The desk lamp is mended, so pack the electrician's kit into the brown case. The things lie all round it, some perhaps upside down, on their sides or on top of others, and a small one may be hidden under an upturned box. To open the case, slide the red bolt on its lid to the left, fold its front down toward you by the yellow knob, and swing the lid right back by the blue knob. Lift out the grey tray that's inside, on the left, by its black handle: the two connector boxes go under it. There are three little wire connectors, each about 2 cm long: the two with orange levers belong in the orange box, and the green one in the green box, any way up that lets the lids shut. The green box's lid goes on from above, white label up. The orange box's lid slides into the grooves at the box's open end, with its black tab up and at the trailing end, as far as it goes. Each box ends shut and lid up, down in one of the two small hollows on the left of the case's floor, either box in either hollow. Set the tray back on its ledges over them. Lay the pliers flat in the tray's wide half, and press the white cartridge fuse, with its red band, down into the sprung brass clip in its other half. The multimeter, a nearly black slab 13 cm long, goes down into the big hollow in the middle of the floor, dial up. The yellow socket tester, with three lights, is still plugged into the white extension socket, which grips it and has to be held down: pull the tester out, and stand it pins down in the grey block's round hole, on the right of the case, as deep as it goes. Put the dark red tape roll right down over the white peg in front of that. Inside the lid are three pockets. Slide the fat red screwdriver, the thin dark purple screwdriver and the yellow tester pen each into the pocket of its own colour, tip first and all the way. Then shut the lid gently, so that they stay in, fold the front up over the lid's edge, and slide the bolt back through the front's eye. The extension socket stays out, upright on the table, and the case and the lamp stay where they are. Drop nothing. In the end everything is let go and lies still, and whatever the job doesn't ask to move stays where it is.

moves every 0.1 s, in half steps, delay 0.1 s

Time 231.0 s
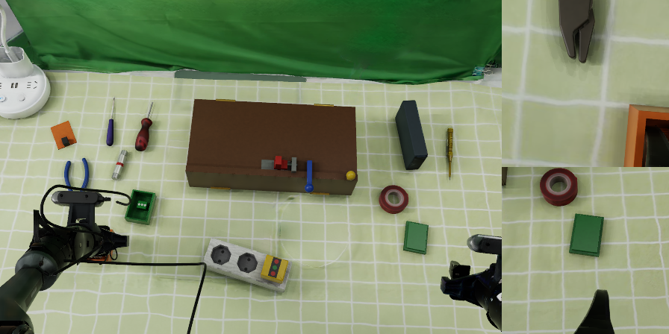C565 R589717306504582557600500493059 L427757330500595533600499501018

hold
L500500500500502500514
hold
hold
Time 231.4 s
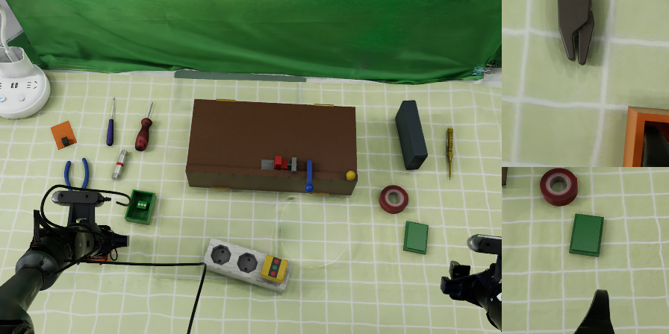C565 R589717306504582557600500493059 L427757330500594533600499500020

hold
hold
L500488496
L500474494
L499454488
